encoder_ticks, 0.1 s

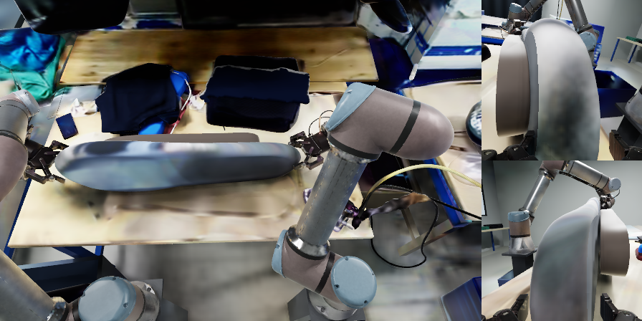R joints 59 -55 101 -58 -52 12, 441 -226 96, -33 92 -18, 94 33 -6, 80. L joints 119 -59 83 -56 -126 -31, 403 500 172, -32 -84 -43, -95 27 18, 82. Camera -103 -20 1004, 52 -3 -86, -7 -100 -1
2715,1418,3195,1386,1459,2185,80,3399,1382,2994,1408,617,1700,82

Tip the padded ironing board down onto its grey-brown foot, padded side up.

2706,1404,3219,1364,1479,2193,41,3399,1353,3022,1361,612,1660,41
